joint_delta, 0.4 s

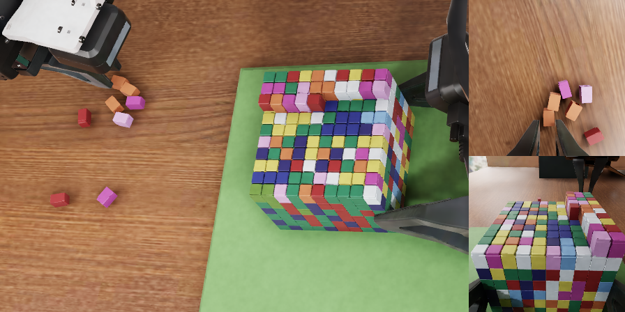R joints 15 135 48 58 -74 -28, 326 10 28, -2 99 -14, 100 2 0, 81. L joints 7 130 94 -61 19 112, 396 247 20, -8 -33 -94, -97 25 0, 12. Camera 25 -203 698, 37 41 -83, 18 -91 -37

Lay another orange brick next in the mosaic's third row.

R500500500500500500498 L503503497505499503499
